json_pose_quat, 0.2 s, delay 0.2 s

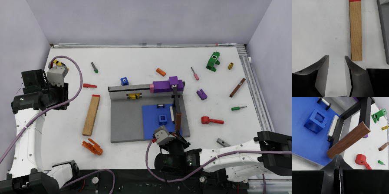R 173 -115 110, 96 10 -28, 26 -72 64, 0. L 269 338 203, 64 -10 -76, -17 -99 -2, 28. Camera -168 9 954, 52 0 -86, -1 -100 0
{"right": {"position": [0.173, -0.115, 0.110], "rotation": [0.184, 0.730, 0.325, 0.573], "gripper": 0.000}, "left": {"position": [0.269, 0.338, 0.203], "rotation": [0.021, 0.935, -0.082, 0.344], "gripper": 0.028}}

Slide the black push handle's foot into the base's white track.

{"right": {"position": [0.178, -0.129, 0.101], "rotation": [0.214, 0.719, 0.332, 0.571]}, "left": {"gripper": 0.029}}
